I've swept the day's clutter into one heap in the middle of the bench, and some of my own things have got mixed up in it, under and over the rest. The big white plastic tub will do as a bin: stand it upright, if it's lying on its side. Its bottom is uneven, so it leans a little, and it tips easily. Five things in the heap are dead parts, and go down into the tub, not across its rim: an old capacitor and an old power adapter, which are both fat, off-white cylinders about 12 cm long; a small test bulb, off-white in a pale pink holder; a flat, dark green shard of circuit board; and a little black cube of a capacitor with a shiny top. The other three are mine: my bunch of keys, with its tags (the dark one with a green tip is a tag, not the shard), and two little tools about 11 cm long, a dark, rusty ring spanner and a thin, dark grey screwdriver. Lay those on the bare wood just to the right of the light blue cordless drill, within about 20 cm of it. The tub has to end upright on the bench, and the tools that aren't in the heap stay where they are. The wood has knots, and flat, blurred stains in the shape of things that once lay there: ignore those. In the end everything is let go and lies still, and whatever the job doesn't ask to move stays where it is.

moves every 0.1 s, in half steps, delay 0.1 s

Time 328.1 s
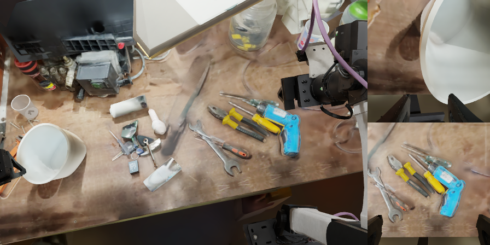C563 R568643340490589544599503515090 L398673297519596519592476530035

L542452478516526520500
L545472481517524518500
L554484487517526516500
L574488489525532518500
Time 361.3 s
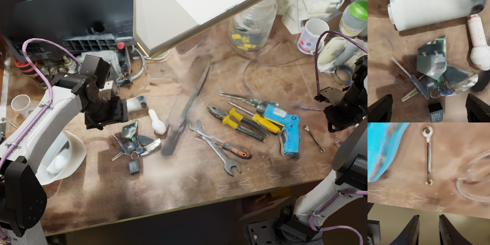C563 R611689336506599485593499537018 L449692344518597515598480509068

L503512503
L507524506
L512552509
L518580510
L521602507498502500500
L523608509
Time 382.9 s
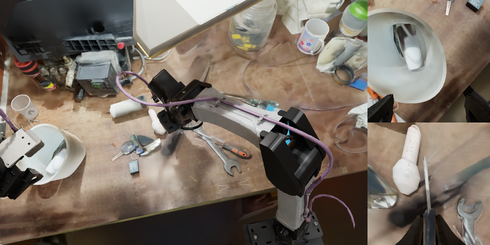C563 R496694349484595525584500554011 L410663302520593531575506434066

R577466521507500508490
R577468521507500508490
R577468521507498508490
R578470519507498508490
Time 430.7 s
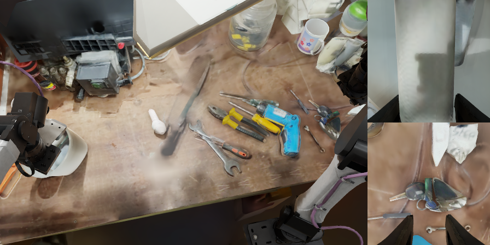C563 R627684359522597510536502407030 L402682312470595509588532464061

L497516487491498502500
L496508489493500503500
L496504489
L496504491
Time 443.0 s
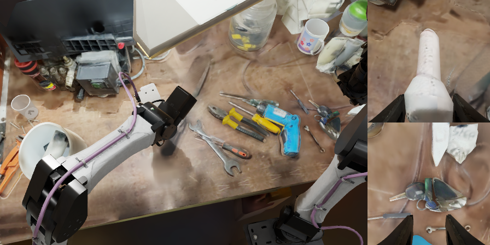C563 R627684359522597510536502407030 L475691350476578558592499540042

L500508500
L500508500
L500508500
L500508500
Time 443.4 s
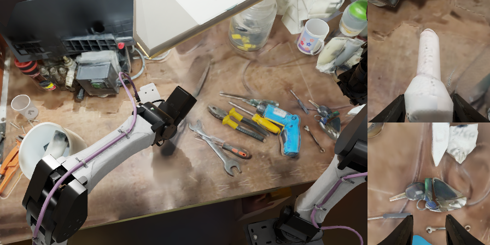C563 R627684359522597510536502407030 L475691350475577558591499541042

L500508500
L500508500
L500508500
L500508500
L500508500
L500508498
L500506500
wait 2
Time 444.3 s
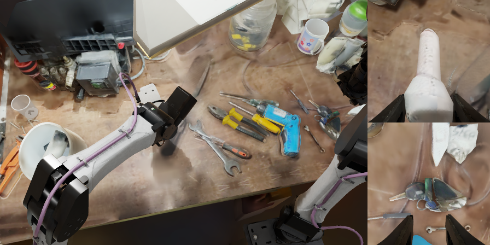C563 R627684359522597510536502407030 L475692350475578558591499541042

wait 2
L495496495
L488492491500502502490
L468480477498502502490
L452466465
L439440460498504500490
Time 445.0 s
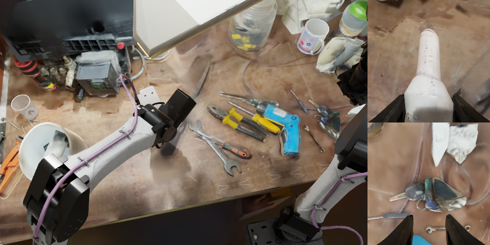C563 R627684359522597510536502407030 L472695346472579555591504541042

L435416461503504497490
L433414459501506496490
L433428451498508498490
L434440447494508501490
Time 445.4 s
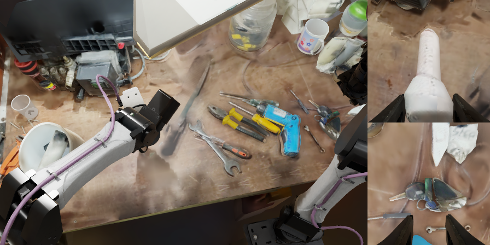C563 R627684359522597510536502407030 L461683341472578556591503541042

L434446447494508501490
L434444447494508501490
L432444444494508501490
L433442442492508500490
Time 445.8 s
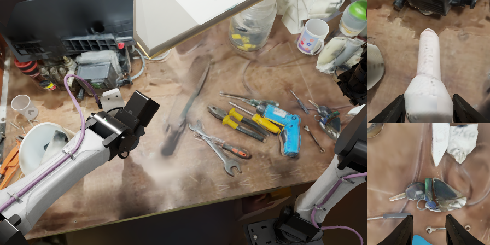C563 R627684359522597510536502407030 L451676335472578555592505540042

L435444443492510500490
L433448440491510502490
L434454439491510502490
L434456437489510502490
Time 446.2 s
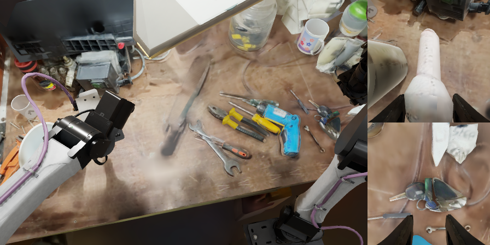C563 R627684359522597510536502407030 L440667328471579554592507539042

L434458437489510502490
L434462437487510501490
L432468434487512501490
L430478434484514501490
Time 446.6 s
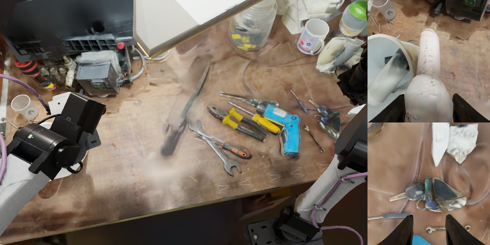C563 R627684359522597510536502407030 L429660321470580552592509538042

L430486434482514500490
L434504439476518497490
L438520446471522494490
L445542459466526488490
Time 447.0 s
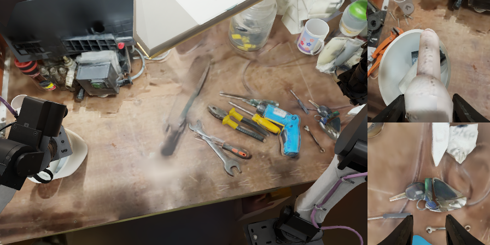C563 R627684359522597510536502407030 L415658313470584545592513536042

L455556472464530486490
L467566491465536482490
L478574506465538480490
L489574520468538477490
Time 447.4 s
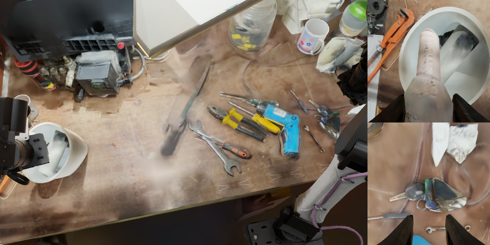C563 R627684359522597510536502407030 L404667310477593529595515527042

L496570528473538476490
L501554533480534477490
L505540536486530479490
L507518534496524481490
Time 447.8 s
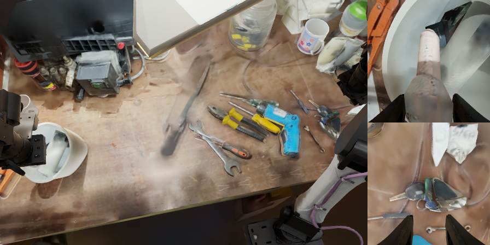C563 R627684359522597510536502407030 L401680312488599512599510513042

L508504528501518484490
L510494519505512487490
L512490513506510489490
L512488511506508491490
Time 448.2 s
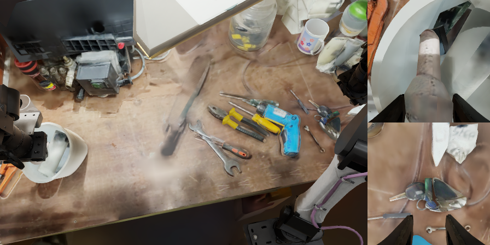C563 R627684359522597510536502407030 L401682314492599510599507507042

L510488508506506491490
L510488508506504491516
L511490506506504491516
L509492504506502493515
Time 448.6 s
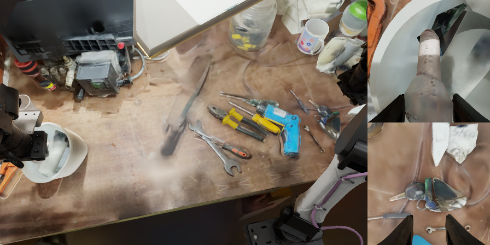C563 R627684359522597510536502407030 L401681315494599511600505506057

L507494504505502495500
L505494503
L502494502
L500494502
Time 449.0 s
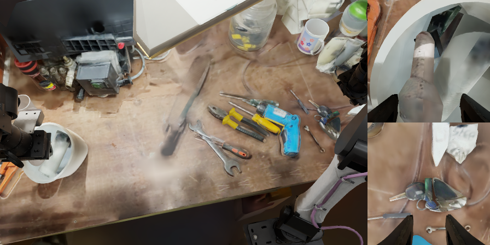C563 R627684359522597510536502407030 L402681315497599511600503505057

L500494502
L500492498
L501490494
L503482486
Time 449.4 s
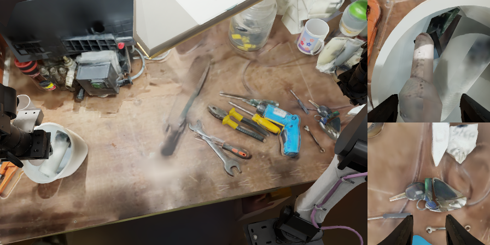C563 R627684359522597510536502407030 L403680316497599513600502505057

L505476478
L513466468501498506500
L519458461502498509500
L523448462510496510500
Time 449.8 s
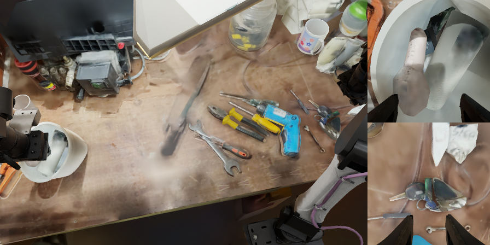C563 R627684359522597510536502407030 L404675313497598517600503505057

L523446462516494512500
L515448470521494507500
L507454475524494501500
L502476480516496499500
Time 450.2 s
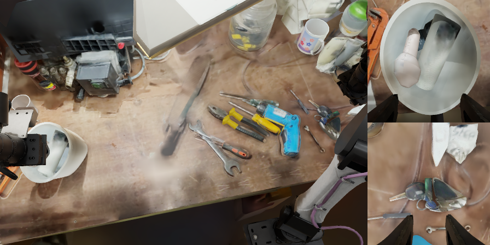C563 R627684359522597510536502407030 L408663310494595532600505505057

L503492488511498496500
L500506498
L500512502
L497514503
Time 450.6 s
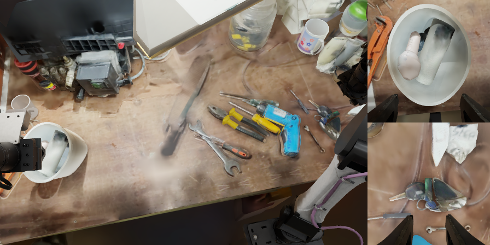C563 R627684359522597510536502407030 L408661308495593538600503505057

L498514502
L498516502
L498516502
L498512502
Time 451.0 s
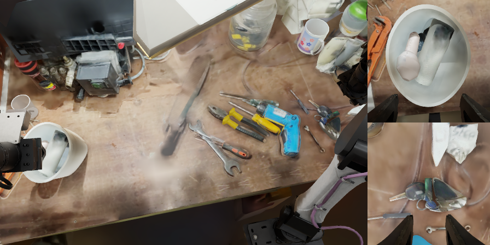C563 R627684359522597510536502407030 L408662308496593537600503505057

L498506502
L498504502
L498504502
L498504500
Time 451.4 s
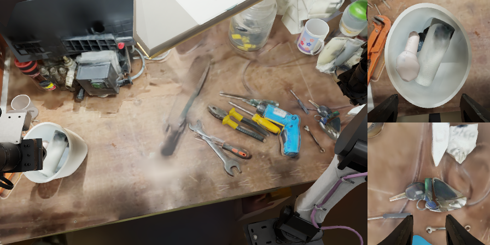C563 R627684359522597510536502407030 L408662308496593537600503505057

L498504500
L498504500
hold
hold
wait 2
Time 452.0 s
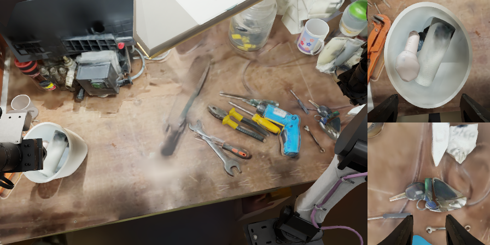C563 R627684359522597510536502407030 L408662308496593537600502505057

hold
hold
hold
hold
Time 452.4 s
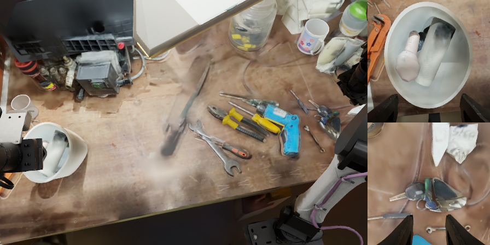C563 R627684359522597510536502407030 L408662308496593537600502506057

hold
hold
hold
hold
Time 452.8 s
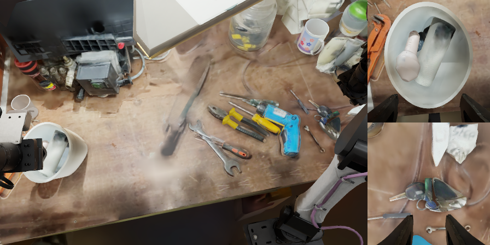C563 R627684359522597510536502407030 L408662308496593537600502506057

hold
hold
hold
hold
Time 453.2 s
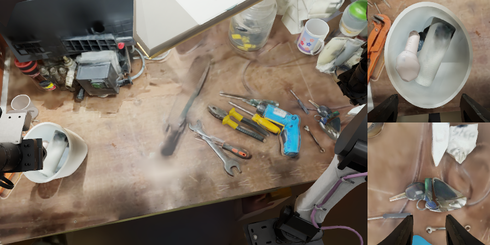C563 R627684359522597510536502407030 L408662308496593537600502506057

done
